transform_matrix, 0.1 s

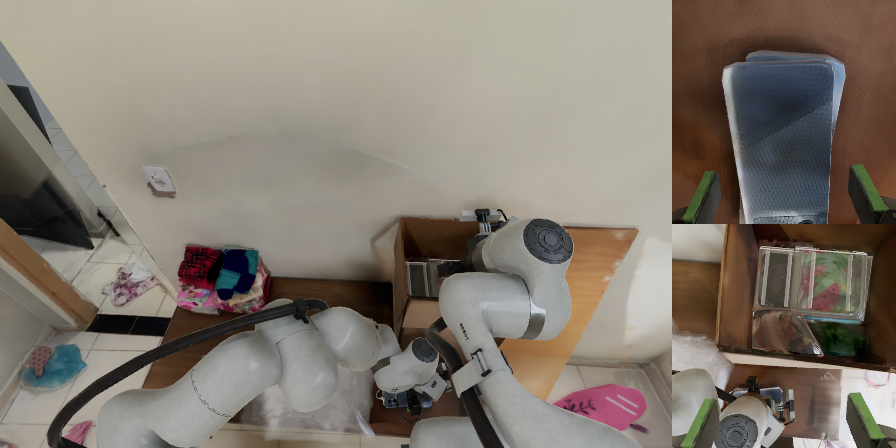R 349 -352 584, 46 1 -89, 4 -100 1, 90. L 253 -268 29, -1 2 -100, -100 -9 1, 90. Camera -121 -64 1273, 68 1 -73, -2 -100 -3
right matrix: 0.886 0.035 0.462 0.349 0.035 -0.999 0.010 -0.352 0.462 0.007 -0.887 0.584; gripper: 0.090
left matrix: 0.093 -0.996 -0.011 0.253 -0.995 -0.093 0.020 -0.268 -0.021 0.009 -1.000 0.029; gripper: 0.090

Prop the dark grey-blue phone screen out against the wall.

right gripper: 0.091
left matrix: 0.095 -0.995 -0.007 0.254 -0.995 -0.095 0.003 -0.270 -0.004 0.006 -1.000 0.029
